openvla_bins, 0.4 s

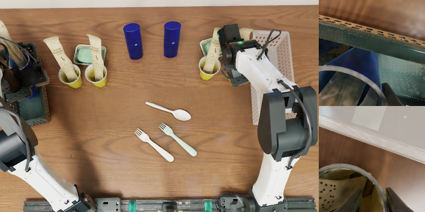R 277 -110 913, 38 9 92, 29 93 -22, 25. L -446 -45 892, -4 24 97, 48 86 -19, 6. Camera 900, 0 -32 -95

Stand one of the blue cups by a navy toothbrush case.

130 121 94 128 127 129 73 124 115 106 138 121 125 0
